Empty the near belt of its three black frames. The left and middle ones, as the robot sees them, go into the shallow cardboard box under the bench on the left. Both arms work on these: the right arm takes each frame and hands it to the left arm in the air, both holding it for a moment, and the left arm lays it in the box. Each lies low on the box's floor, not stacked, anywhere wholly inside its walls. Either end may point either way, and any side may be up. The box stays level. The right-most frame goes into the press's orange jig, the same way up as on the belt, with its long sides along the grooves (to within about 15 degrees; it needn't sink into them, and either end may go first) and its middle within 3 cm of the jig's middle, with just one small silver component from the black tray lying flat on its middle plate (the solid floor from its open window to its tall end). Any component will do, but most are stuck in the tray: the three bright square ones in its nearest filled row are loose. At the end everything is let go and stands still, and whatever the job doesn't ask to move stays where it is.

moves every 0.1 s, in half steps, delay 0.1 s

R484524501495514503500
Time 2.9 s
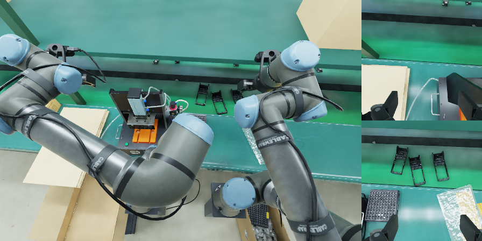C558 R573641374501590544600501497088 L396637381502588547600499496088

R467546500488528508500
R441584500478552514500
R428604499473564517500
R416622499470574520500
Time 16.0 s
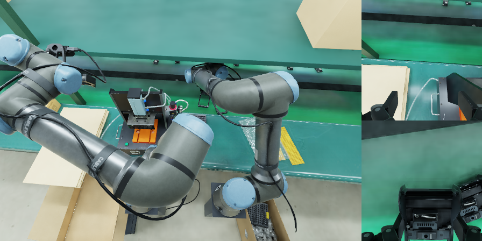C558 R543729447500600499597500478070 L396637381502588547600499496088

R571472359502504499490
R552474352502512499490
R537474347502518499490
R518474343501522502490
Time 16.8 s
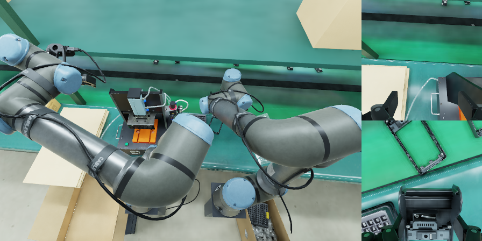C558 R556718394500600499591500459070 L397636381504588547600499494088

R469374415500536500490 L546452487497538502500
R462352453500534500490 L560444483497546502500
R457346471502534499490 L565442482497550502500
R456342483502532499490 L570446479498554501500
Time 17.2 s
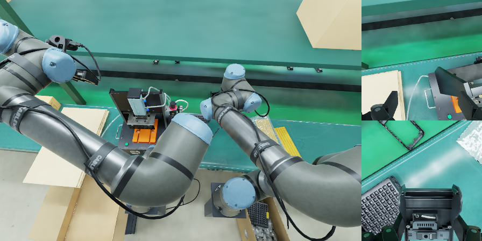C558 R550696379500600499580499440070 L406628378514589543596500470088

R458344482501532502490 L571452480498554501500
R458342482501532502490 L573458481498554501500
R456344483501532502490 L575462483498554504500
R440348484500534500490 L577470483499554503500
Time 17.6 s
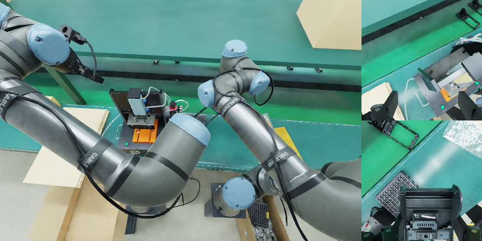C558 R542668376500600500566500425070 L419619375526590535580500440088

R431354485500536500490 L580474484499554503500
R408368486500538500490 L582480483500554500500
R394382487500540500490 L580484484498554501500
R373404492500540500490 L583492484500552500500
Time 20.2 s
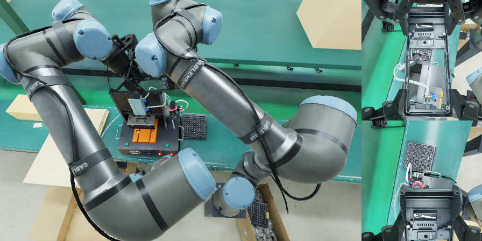C558 R488626372500600500513500401070 L463626369542591506513500401070

L500500500500500500471
L500500500500500500471
hold
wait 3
R500498500498500501518
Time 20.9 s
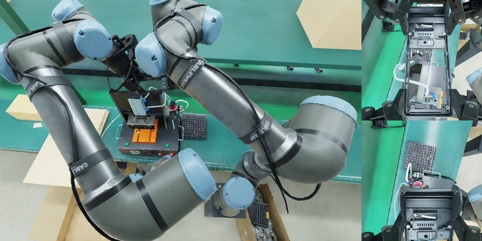C558 R488626372500600500513500401070 L463626369542591506513500401070

R500498500498500501518
R500498500500500500518
R500500500499500498510
R524502504 L472498497
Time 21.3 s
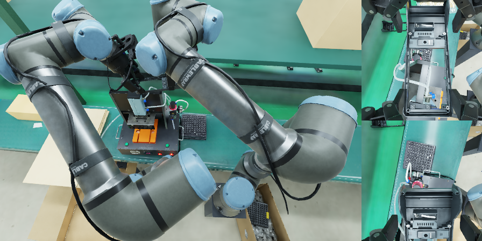C558 R488626372499600500513500401088 L463626369542591506513500401070

R545502507 L444496491
R583506511500498500500 L396494484
R600504511 L374492479500496500490
R620520508500488500500 L355492468500480500490
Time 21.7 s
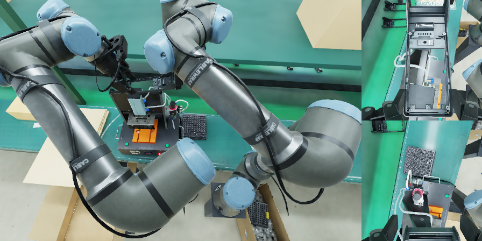C558 R498626374500600500514500401088 L451625367542590506513500401070

R622530504500480500500 L356492458500468500490
R624546496500468500500 L356494448500458500490
R620550494500466500500 L358492447500456500490
R614564495500464500500 L360500438500454500490
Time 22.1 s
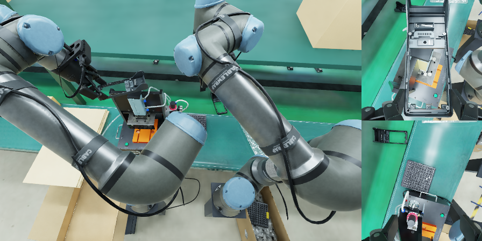C558 R520632374500600500527500404088 L425624359540590514532500405070

R607572500501464497500 L363504432500454500490
R593590504501466497500 L375516417500456500490
R582600509501466497500 L384524406500456500490
R565612515502470499500 L402538392498458501490
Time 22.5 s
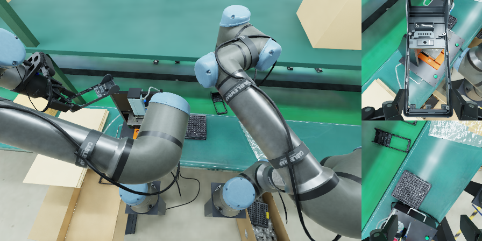C558 R538645374501600500547500412088 L401625347535590525558500418070

R552616518503472498500 L413544385498460501490
R544622519502476496500 L430554376500464500490
R542624521502476496500 L438556371500466500490
R540626522502476496500 L444560369500468500490
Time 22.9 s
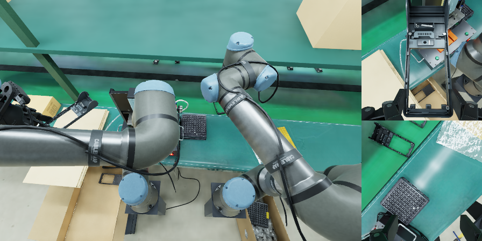C558 R547666378502600502562501421088 L386634326528591532576500435070

R539626520502474496500 L445560371500468500490
R539626520502476496500 L446564373500468500490
R539626520502476496500 L446566373500468500490
R537624528502472496500 L450574375500468500490
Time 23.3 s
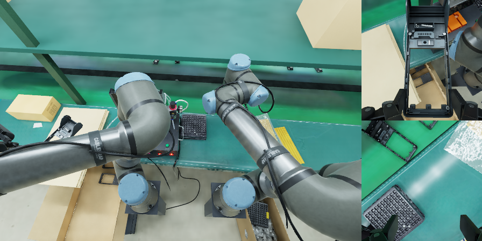C558 R554688382503600505573501432088 L376645303520591537587500451070

R536622534501468497500 L454582377500470500490
R529614555499458498500 L461594385500472500490
R524606570496454498500 L464600390500474500490
R512588592494444499500 L471610397502476499490
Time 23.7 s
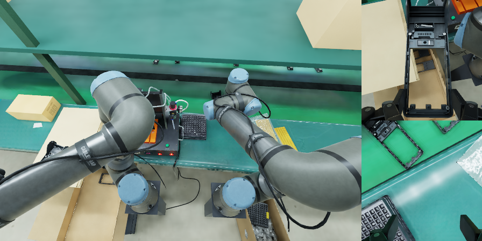C558 R560709389503600506586500449088 L368660281513591540595500468070

R505572607494440499500 L475614402500476500490
R495552618494436502500 L482624414500480500490
R493544621494436502500 L487628420500480500490
R494534623492442503500 L492634429502484499490
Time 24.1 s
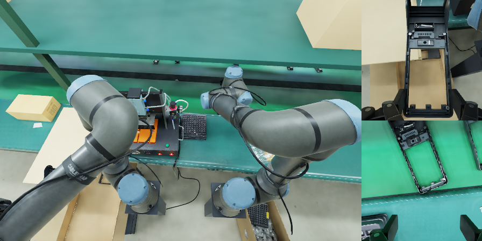C558 R561721409502600504599499484088 L363681264507591541598500482070

R498534625491448501500 L495636429500484500490
R505528618493462500500 L496634436500486500490
R511524612496474500500 L498630437500486500490
R514518584498488501500 L499604451502490499490
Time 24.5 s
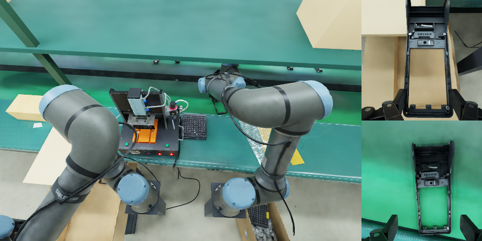C558 R560726431500600500599500514088 L362705251503591542600500491070

R514512565498494501500 L499580462502492499490
R507508529 L500540481
R503506512 L500518493
R501506497
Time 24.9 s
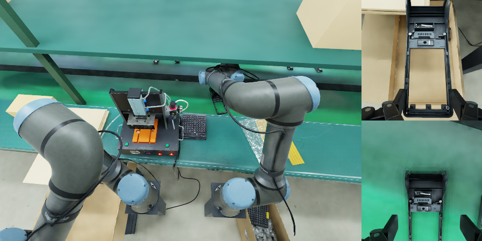C558 R562728442500600500598500518088 L362718245502590543600500496070

R501504497
R499504498
R499504498
R501504497
R501504497
R501504497
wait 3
R494518520 L490526499
R488534541 L480554499
R485548550 L465598501
R487552542 L456622502
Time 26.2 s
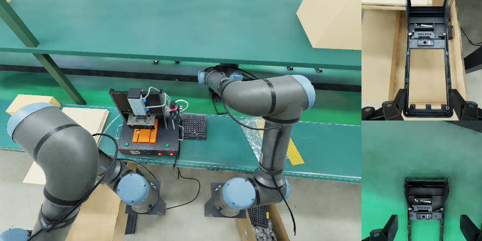C558 R561732446500600499598500519088 L360724245502591542600500496070

R491552527 L453642504
R495548518 L453644504
R497528507 L463648509
R498514504 L471650514
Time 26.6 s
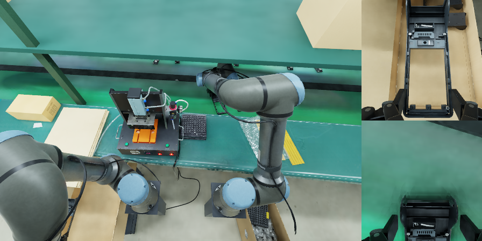C558 R560740450500600499598500519088 L352748245502591542600500496070

R498502501502500499460 L485652521
R498502501502500499460 L493652526
R498500501502500499460 L501648528
R498496501500500500470 L501646528
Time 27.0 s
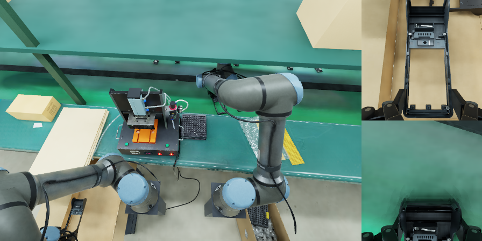C558 R560742450500600500598500519071 L349776248502591542600500496070

R498496501500500500470 L502624522
R498496501500500500470 L499604517
L499572510
L500556507
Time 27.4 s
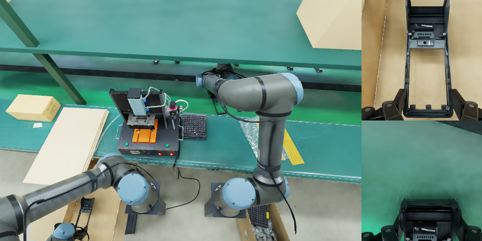C558 R560742450500600500598500519071 L349797252502590543600500496070

L499536503
L498532501
L498518501
L498508501
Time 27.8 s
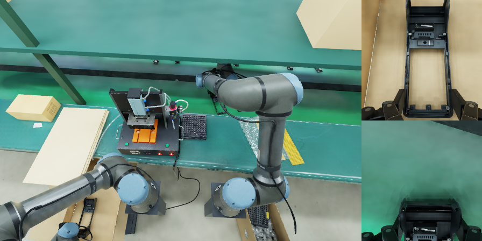C558 R560742451500600500598500519071 L349804253502590543600500496070

hold
hold
R500484500 L498500501498500501518
R500466500 L498500501498500501518
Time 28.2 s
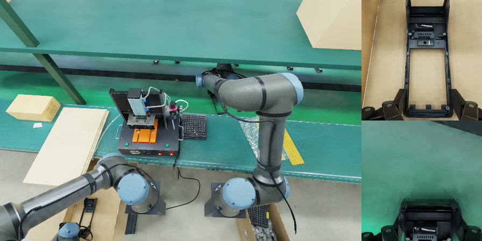C558 R560741451500600500598500519071 L349805253502590543600500496070

R500444493 L500498500498500501518
R499436487 L500498500500500500511
R494442458 L500470496
R489454436 L499442491
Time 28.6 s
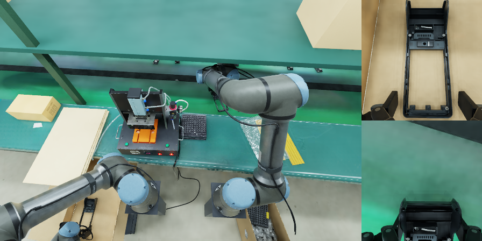C558 R559732449500600500598500519071 L349804253501591542600500496088

R485470407499502498490 L500394486
R484476401500504500490 L503372486
R488484393500512500490 L507350488
R491484394500518500490 L511348495
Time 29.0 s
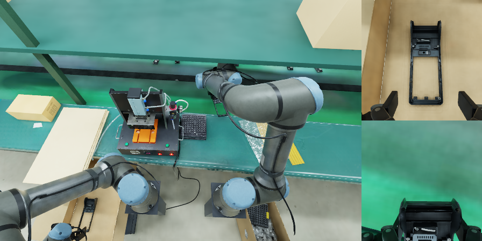C558 R557726433500600500599500517071 L349786251501591542600500496088

R495486393500530500490 L513346499
R497488392500536500490 L514346500
R500488393500542500490 L514346500
R500488393500542500490 L516346502
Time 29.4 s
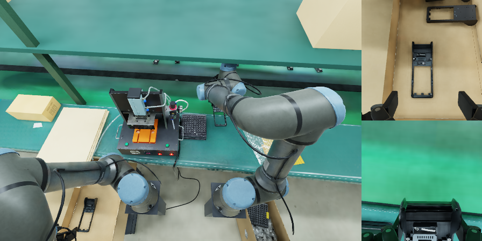C558 R556723414500600500600500498071 L352758251501591542600500496088

R501482395500544500490 L514346500
R499476396500546500490 L516344502
R492460403500546500490 L515346509500504500500
R488448408500544500490 L516348518500506500500
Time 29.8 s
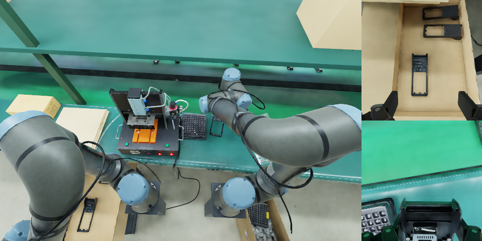C558 R556719395500600500596499471071 L355730252502591543600500496088

R483428425500540500490 L520350530498510501500
R480420436500538500490 L522352541498510501500
R476408459500532500490 L523356554498514501500
R474402471500528500490 L523360561500516500500
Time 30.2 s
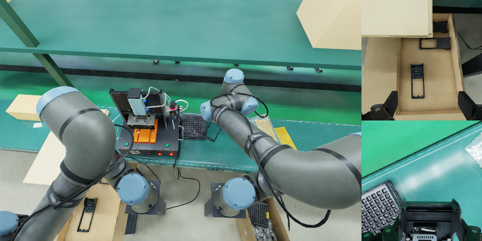C558 R553706382501600500585499448071 L358704258504591542600500491088

R471396485500524500490 L525366572500518500500
R471398485500522500490 L527370578500520500500
R471398488500522500490 L527378590498522501500
R474398489500522500490 L529382596498524501500
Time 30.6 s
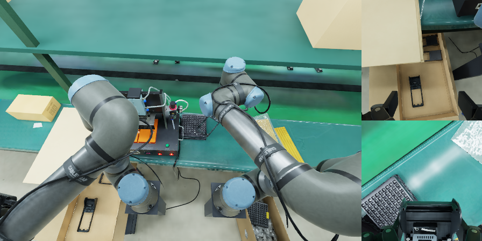C558 R548688378501600500576499435071 L363680271508590542598500480088

R472396490500522500490 L529386600498526501500
R472398490500520500490 L531386599500526500500
R469398489500520500490 L532388601500526500500
R469400489500522500490 L535388601500526500500
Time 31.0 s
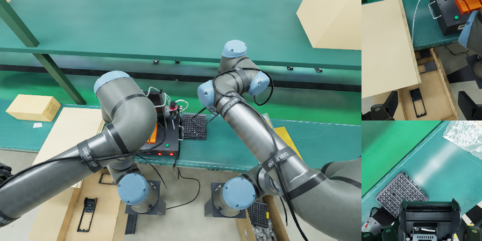C558 R543669376500600500567499426071 L368659289515591540594500465088

R462400489500524500490 L543394603500528500500
R459402491500524500490 L550396603500530500500
R447408492500526500490 L563406605500532500500
R441414493500526500490 L570410605498532501500
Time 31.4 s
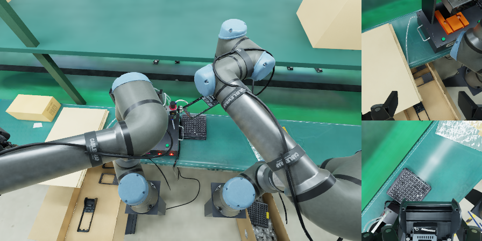C558 R536650374500600500555500417071 L376640307522591537586500449088

R429424493500528500490 L583422603498534501500
R424428497500526500490 L590426602500536500500
R414440496500528500490 L600438600500538500500
R408446498499528498490 L606444598500538500500
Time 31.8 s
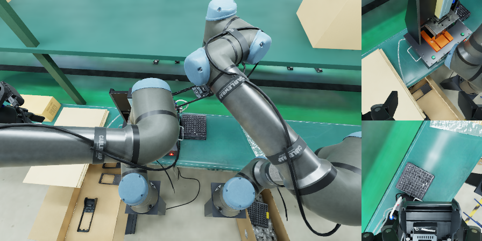C558 R523636373500600500540500408071 L391626326529591531573500432088

R402458499499528498490 L615458593500540500500
R398464501499528498490 L620462589500540500500
R407476503500524500490 L626474585500540500500
R414484503500522500490 L630478583500540500500
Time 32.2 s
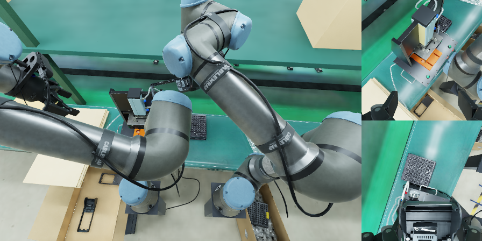C558 R506628373500600500524500403071 L412618343536591523554500416088

R436494504500514500490 L632486579500540500500
R447498503500512500490 L632486579501540502500
R473500503 L628488577500538500500
R487500501 L624488574500538500500
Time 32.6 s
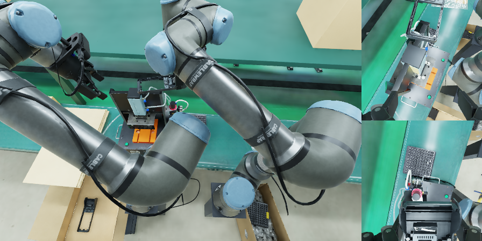C558 R494626373500600500514500401071 L436616357540591513532500405088

L598490560500530500500
L575492547501522502500
L537496524500510500500
L516498511
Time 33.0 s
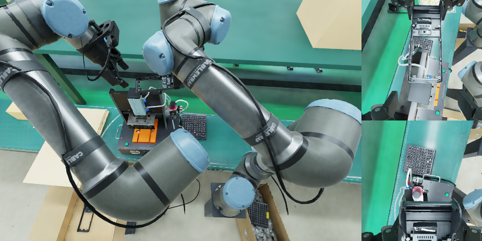C558 R494626373500600500514500401071 L453614367542591506515500401088

hold
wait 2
L516514502
L531530504501502502500
L545546504
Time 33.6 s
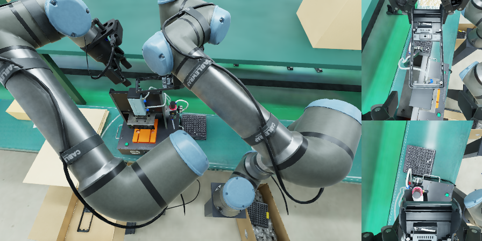C558 R494626373500600500514500401071 L455615368542591506514500401088

L545550504
L538546504
L528540503
L514522500
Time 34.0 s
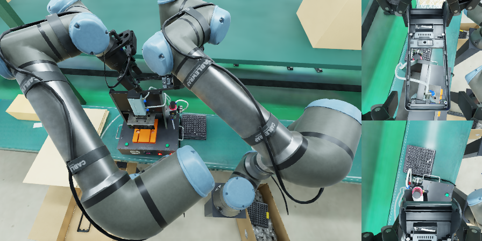C558 R494626373500600500514500401071 L462623369541591506513500401088

L507512500
L500502500500502500460
L500502500500502500460
L500500500500502500460
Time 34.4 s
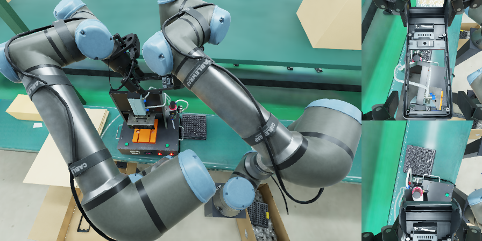C558 R494626373500600500514500401071 L463625369541591506512500401078

L500500500500500500470
L500500500500500500471
L500500500500500500471
hold
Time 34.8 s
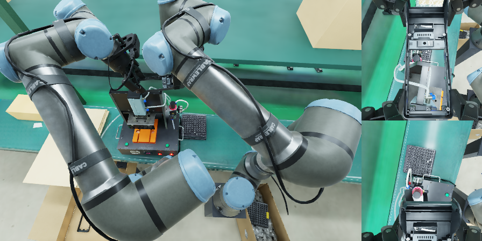C558 R494626373500600500514500401071 L463625369541591505512500401070

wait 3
R500500500500500500518
R500500500500500500518
R500500500500500500518
R500500500500500500510
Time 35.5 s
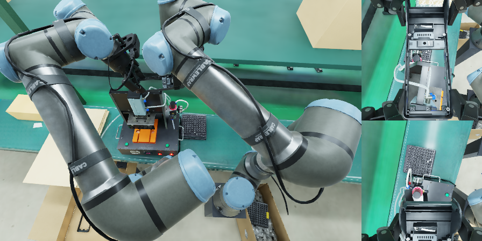C558 R494626373500600500514500401083 L463625369541591505512500401070

R524500504 L471500495
R548500507 L444498491
R590502511500498500500 L396494484500498500490
R612504511500496500500 L374492479500494500490
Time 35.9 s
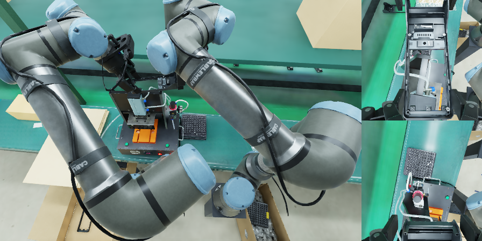C558 R499626374500600500514500401088 L457625368542591505512500401070

R629524505498484501500 L354492466500480500490
R629540497498472501500 L355494456500468500490
R626558492500462500500 L355496449500458500490
R622564493502458499500 L355496446500456500490
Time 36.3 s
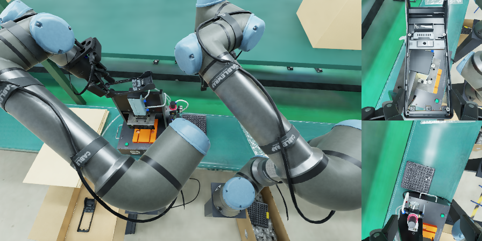C558 R521631375500600499525499403088 L432624362541591511525500403070

R615576497504458495500 L360500438500454500490
R610584505507460493500 L363504432500454500490
R599596512511464488500 L375516417500456500490
R591602520513466487500 L381526405500456500490
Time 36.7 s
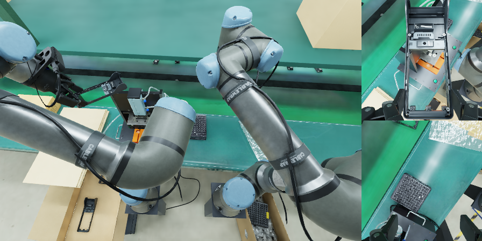C558 R541645375503600502549501413088 L407624351536591522552501414070

R583608525514466484500 L399540392500458500490
R581608526516468485500 L411544384500460500490
R580610527516468485500 L430554376500464500490
R578610525516470485500 L436558372500466500490
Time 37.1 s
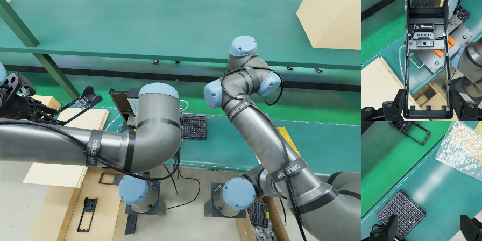C558 R556665379511599513566503425088 L389631332529590531572501431070

R579610530516470485500 L445562371498468501490
R579610530518468484500 L444560369498468501490
R579606537516466485500 L447564370500468500490
R575608542516464485500 L447566370500468500490
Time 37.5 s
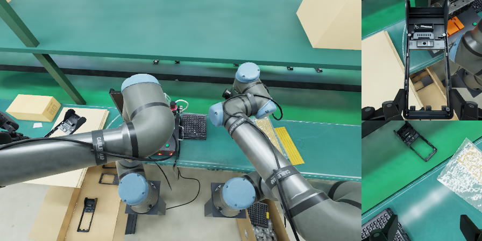C558 R570685385516595526580503440088 L378642309522591536585501447070

R573606553516462487500 L453576373499468498490
R571604559517460489500 L458582377499470498490
R568598568516456492500 L467594383502472499490
R566596572517456494500 L472600387500474500490
